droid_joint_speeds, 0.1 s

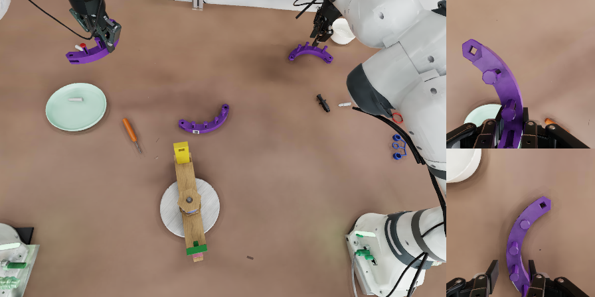R joints 42 70 -62 -71 61 107 71, 743 -456 66, -1 0 -100, -100 0 1, 43. L joints 86 -44 -102 -111 -46 112 31, 527 264 190, -2 1 -100, -47 -88 0, 25. Camera -3 7 706, 38 -11 -92, -4 -99 10

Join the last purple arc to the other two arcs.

[0.00, 0.00, 0.00, 0.00, 0.00, 0.00, 0.00, 0.52, 0.05, 0.14, -0.11, -0.01, 0.16, 0.10, -0.05, 1.00]
